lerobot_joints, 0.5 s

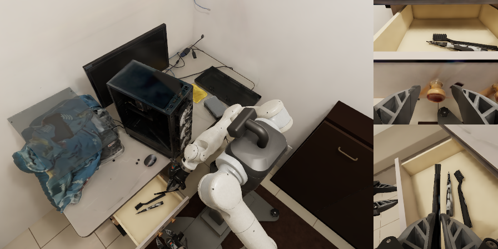R joints -49 -74 3 -105 74 35 -26, 228 236 39, 10 75 -65, 87 -39 -31, 10. L joints 150 -83 -127 -98 -20 -13 -38, 128 411 -61, 84 -7 -54, -8 -100 0, 42. Camera -70 463 1194, 35 -43 -83, -77 -64 1
{"right_j1.pos": -49.4, "right_j2.pos": -74.2, "right_j3.pos": 3.2, "right_j4.pos": -105.3, "right_j5.pos": 73.9, "right_j6.pos": 35.4, "right_j7.pos": -26.1, "right_grip.pos": 12, "left_j1.pos": 150.4, "left_j2.pos": -83.5, "left_j3.pos": -126.9, "left_j4.pos": -98.1, "left_j5.pos": -19.5, "left_j6.pos": -13.3, "left_j7.pos": -38.3, "left_grip.pos": 51}

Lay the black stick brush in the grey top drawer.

{"right_j1.pos": -51.7, "right_j2.pos": -95.2, "right_j3.pos": 3.9, "right_j4.pos": -78.0, "right_j5.pos": 66.3, "right_j6.pos": 33.8, "right_j7.pos": -18.7, "right_grip.pos": 0, "left_j1.pos": 150.4, "left_j2.pos": -83.5, "left_j3.pos": -126.9, "left_j4.pos": -98.1, "left_j5.pos": -19.5, "left_j6.pos": -13.3, "left_j7.pos": -38.3, "left_grip.pos": 51}
